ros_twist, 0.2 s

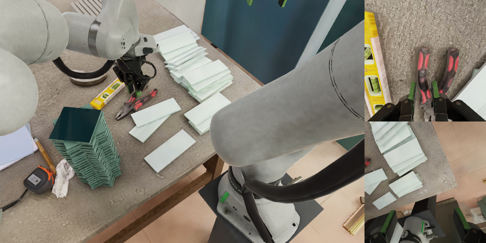R 298 -587 322, 2 15 -99, -44 -89 -15, 91. L 486 -241 33, -1 2 -100, -91 -41 0, 29. Camera -122 -1 710, 48 -35 -80, -59 -81 1

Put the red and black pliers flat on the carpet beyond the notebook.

right_twist: {linear: {x: 0.000, y: 0.000, z: 0.000}, angular: {x: 0.00, y: 0.00, z: 0.00}}
right_gripper: {position: 0.091}
left_twist: {linear: {x: 0.001, y: 0.002, z: -0.034}, angular: {x: -0.03, y: 0.00, z: -0.05}}
left_gripper: {position: 0.028}
